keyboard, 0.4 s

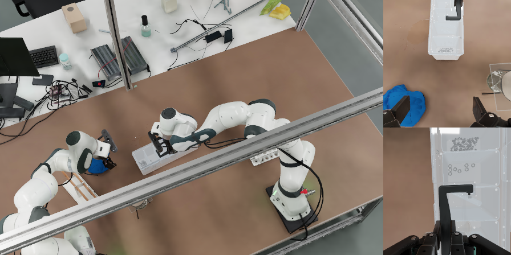R -115 2245 1169, -2 100 -3, -49 2 87, 17. L -396 2104 1052, 32 93 18, 50 0 -87, 88. Camera 2366, 0 86 50, 100 0 0

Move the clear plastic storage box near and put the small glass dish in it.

R> x14 L> x1
